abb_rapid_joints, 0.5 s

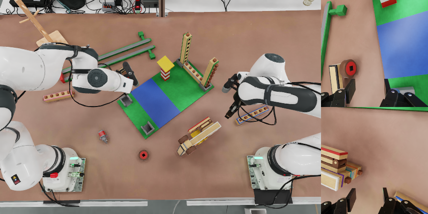R joints 17 -23 16 -166 30 132 -39, 222 -326 122, -24 15 -96, 72 -63 -28, 52. L joints -59 7 25 -148 61 175 -31, 401 207 102, 38 -13 -92, -83 -47 -28, 53. Camera -87 15 1036, 35 1 -94, -1 -100 -1
T_ROB_R: MoveAbsJ [17.0,-23.2,15.6,-166.0,30.3,131.9,-39.3], vmax, fine, tool0;
T_ROB_R: g_MoveTo 52.2;
T_ROB_L: MoveAbsJ [-58.9,6.7,24.9,-148.2,61.1,175.1,-30.8], vmax, fine, tool0;
T_ROB_L: g_MoveTo 52.8;

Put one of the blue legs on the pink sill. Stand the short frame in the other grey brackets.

T_ROB_R: MoveAbsJ [10.5,-19.2,12.4,-164.5,30.3,130.1,-31.3], vmax, fine, tool0;
T_ROB_R: g_MoveTo 52.8;
T_ROB_L: MoveAbsJ [-49.9,2.4,21.7,-151.7,29.0,171.9,9.4], vmax, fine, tool0;
T_ROB_L: g_MoveTo 53.1;
